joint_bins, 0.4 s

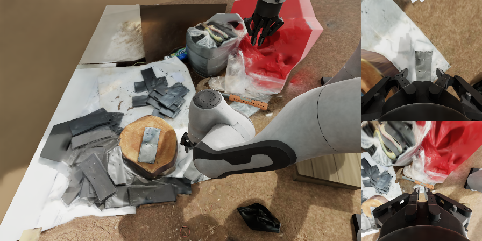R joints 17 -19 -10 -142 -4 123 45, 430 -258 283, 0 0 -100, -99 -17 0, 16. L joints -2 35 -17 -112 17 144 36, 578 107 41, -1 1 -100, -93 37 1, 83. Camera 589 463 806, 9 -54 -83, -99 -16 0

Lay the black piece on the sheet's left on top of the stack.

128 128 128 128 128 128 128 49 126 135 131 129 130 134 126 249
